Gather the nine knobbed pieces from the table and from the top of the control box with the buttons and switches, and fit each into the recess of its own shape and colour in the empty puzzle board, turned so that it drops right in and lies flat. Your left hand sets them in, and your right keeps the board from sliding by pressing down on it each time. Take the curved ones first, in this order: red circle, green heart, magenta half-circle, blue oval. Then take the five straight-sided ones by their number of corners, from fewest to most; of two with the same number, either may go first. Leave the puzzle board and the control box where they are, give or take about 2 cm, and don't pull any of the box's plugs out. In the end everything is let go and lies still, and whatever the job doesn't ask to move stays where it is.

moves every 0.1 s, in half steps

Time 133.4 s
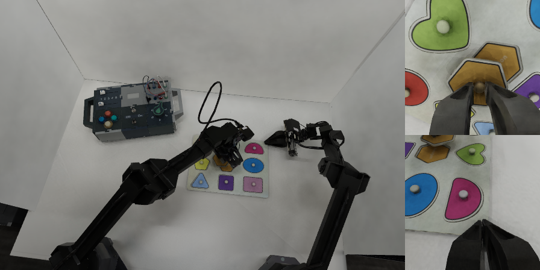C564 R570732353415553502503502600000 L524727334492600497555501416011

L546490498505502493490
L534484499505500493490
L525476506505500493490
L519474508505500493490
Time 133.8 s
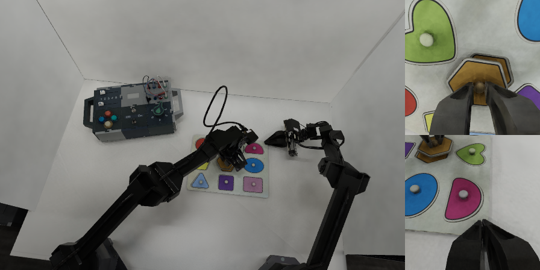C564 R570732353415553502503502600000 L527730332492600497554502416011

L517470509505500493490
L517472509505500493490
L517470509505500493490
L517472509505500493490
L517472509505500493490
L517472509505500493490
L517472509505500493490
L517472509505500493490
L515472507503500494490
L512476505
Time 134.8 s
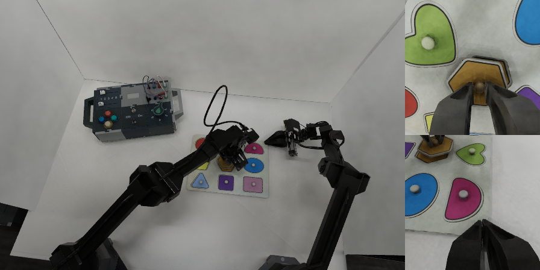C564 R570732353415553502503502600000 L528729333494600498554501416011

L508480505
L507480505
L506482503
L504482504
L504482504
L504484504
L504484504
L504482504
L504482504
L504484504
L504482504
L504482504
L504484504
L504484504
R498508496 L502488496
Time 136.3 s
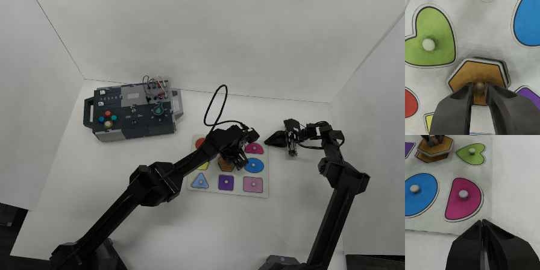C564 R570732353415553502503502600000 L529728333494600498554501416011

R497514492 L499488488
R497514490 L499494484
R497512492 L501494484
R497512492 L501498490
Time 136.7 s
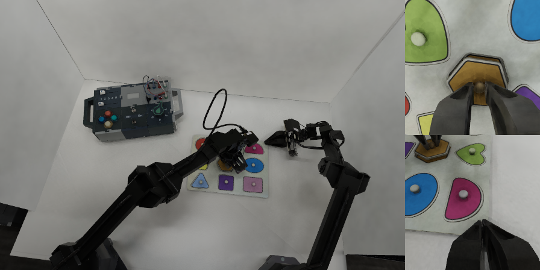C564 R570732353415553502503501600000 L528731330494600498554501416011

R497512492 L504502496
R497512492 L504504500
R497512492 L502508500
R497512492 L500512498
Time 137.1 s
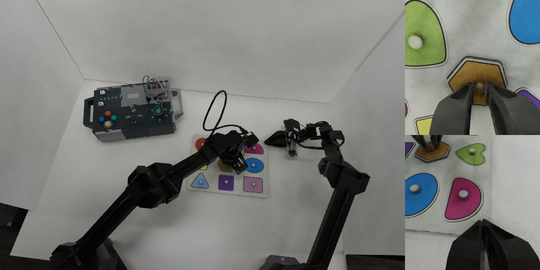C564 R570732353415553502503501600000 L529731330496600499554502416011

R497512494 L498516496
R497512492 L495516494
R497512494 L495514494
R497512494 L495512494
R497512492 L495512494
R497512492 L495512494
R497512492 L495512494
R497512494 L495512494
R497512492 L495510494
R497512492 L495510494
R497512492 L495510494
R497512492 L495510494
R497512492 L495510494
R497512492 L495510494
R497512492 L495510494
R497512492 L496510496
R497512492 L496510496
R497512492 L496508496
R497512492 L495510494
R497512492 L490492501
R497512492 L484476505
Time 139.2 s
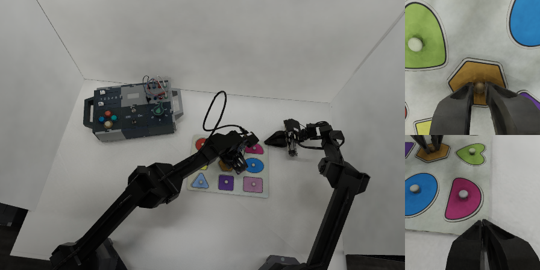C564 R570732353415553502503501600000 L529732330496600499554501416011

R497512492 L481476510
R497512492 L481476518
R499512492 L493484509
R499512492 L506490497
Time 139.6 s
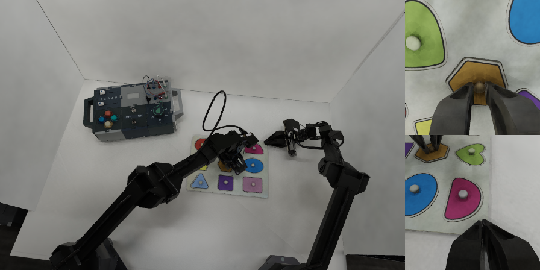C564 R569732353415553502503501600000 L528732330496600498554501416011

R499512492 L506498495
R499512492 L502502498
R499512492 L502506500
R499512492 L502510498
R499512492 L502508498
R499512494 L500508498
R501512494 L500508498
R499512492 L500508498
R499512492 L502506498
R499512492 L500508498
R499512492 L500508498
R501512492 L500508498
R499512494 L500508498
R499512492 L500508498
R499512492 L500508498
R499512492 L500508498
R499512492 L500508498
R499512494 L502508498502502500521
